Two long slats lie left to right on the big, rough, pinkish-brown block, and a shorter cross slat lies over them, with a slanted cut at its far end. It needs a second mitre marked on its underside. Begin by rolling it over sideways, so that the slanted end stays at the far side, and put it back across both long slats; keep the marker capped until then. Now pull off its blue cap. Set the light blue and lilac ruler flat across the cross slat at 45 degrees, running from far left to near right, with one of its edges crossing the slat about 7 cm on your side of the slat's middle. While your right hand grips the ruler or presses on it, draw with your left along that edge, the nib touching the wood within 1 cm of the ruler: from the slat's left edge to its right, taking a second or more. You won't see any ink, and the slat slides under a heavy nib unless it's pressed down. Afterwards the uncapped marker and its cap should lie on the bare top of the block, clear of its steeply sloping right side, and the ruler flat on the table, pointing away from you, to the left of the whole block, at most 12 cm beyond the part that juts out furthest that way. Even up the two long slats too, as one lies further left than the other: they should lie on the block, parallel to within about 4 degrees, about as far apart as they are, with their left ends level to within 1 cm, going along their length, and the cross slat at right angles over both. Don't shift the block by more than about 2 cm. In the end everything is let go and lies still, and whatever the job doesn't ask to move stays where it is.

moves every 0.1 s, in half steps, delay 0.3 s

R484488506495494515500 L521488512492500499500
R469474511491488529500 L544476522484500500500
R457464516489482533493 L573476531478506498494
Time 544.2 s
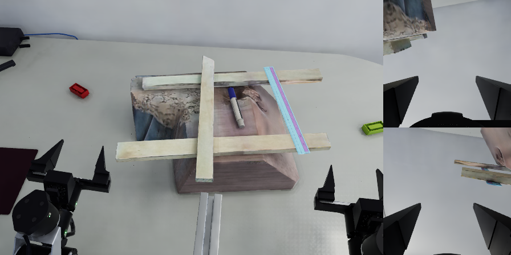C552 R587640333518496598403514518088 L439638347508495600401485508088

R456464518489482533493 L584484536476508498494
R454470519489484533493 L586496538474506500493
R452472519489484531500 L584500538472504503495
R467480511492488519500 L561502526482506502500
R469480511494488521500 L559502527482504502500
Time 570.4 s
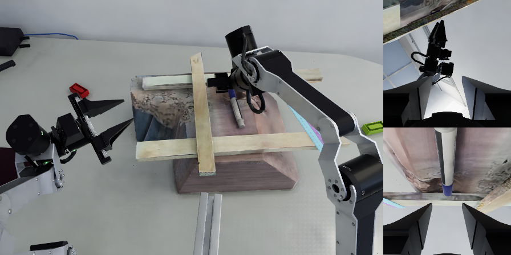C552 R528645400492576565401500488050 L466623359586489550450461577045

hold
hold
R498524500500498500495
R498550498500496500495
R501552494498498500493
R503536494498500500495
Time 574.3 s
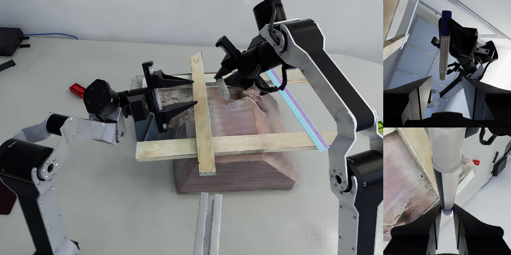C552 R515630387441573534432432528017 L502619368598480503481414547045

L506500499
L504498498
L504498498
L502498498
L502498498
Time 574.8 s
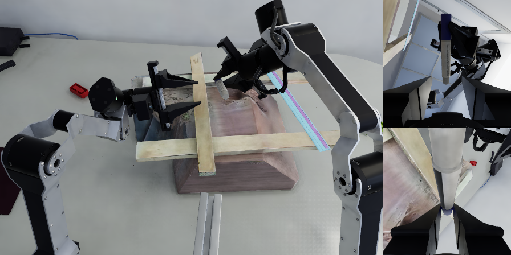C552 R515630386438571533436430531017 L504621369598481500483412545045

hold
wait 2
L528494499
L554490499
L564486496500500498495
L560484496500500498495
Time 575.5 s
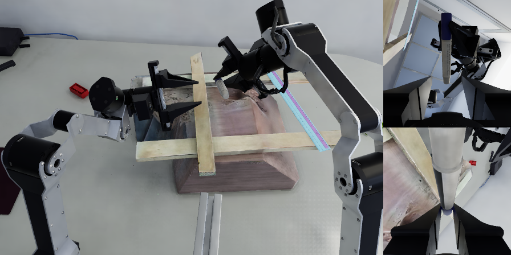C552 R515630386438571533436430532017 L505620369598481499484412544045

L544486498500500500495
L534490501
L516494502500498498460
L506496503500498498461
L500500504500496500476
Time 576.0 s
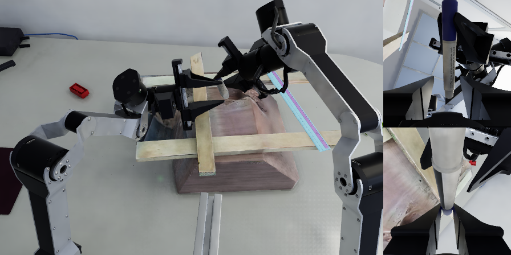C552 R515630386438571533436430532017 L519618367598481497484412544039

L498502504500498500486
L498500504500498500486
L498500504500498500486
hold
hold
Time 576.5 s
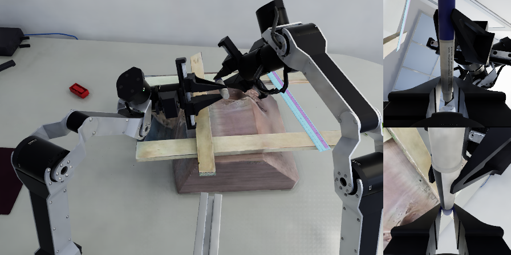C552 R515630386438571533436430532017 L519617367598481498484412544015

R499506508 L499496494
R498510518 L500490484
R498514524 L502486476
R501516530 L503484470
R507514529 L505484469
R509516535504504496490 L509482465504508500490
R512520539505504493490 L510480459506510499490
R512522543505506493490 L512480453506512499490
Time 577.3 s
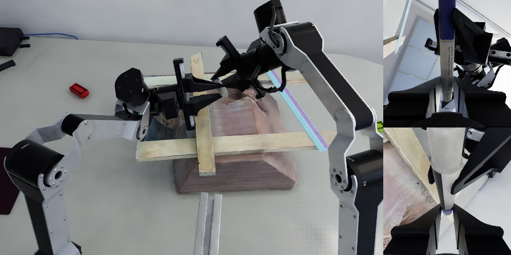C552 R513630387435570530438429532017 L518617368598481505481413546016

R514522543505508493490 L513478451508514499490
R511518533 L510482461506510499490
R498504518 L502492480
R497496512 L501498488
R497496506 L501496492
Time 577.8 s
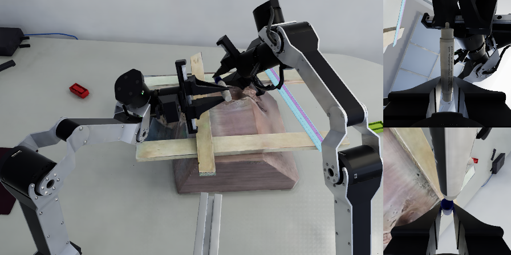C552 R515634393438572532436430533017 L520614362598480500482412544015

R496498502 L501500494
R496498502 L499500494
R496498502 L499500494
R498498502 L502500496
L502500496
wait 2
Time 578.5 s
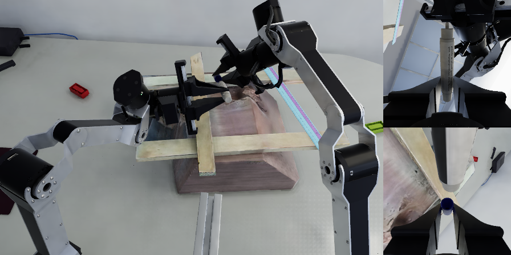C552 R514634394438571533437430533017 L520613361598480500482412544016

hold
hold
R509498491507498487490 L478494498487496495490
R520496480513498473490 L456490498473490491490
R521498466515498468490 L440494502471484489490
R518504456515496468490 L434498504471482489490
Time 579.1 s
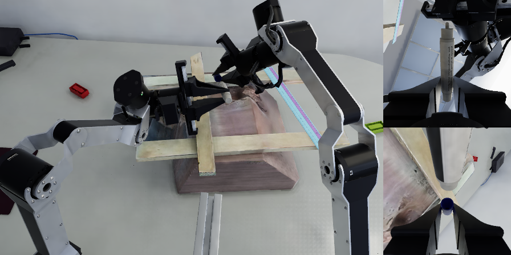C552 R515634394440572534435431532017 L520613360598480499483413546016

R522516458513496467490 L432504504471482489490
R522522460511496467490 L432506503471482489490
R522524460511498469490 L432508503469482489490
R520524460513498469490 L432508503469484489490
R520526460513496467490 L432508503471484487490
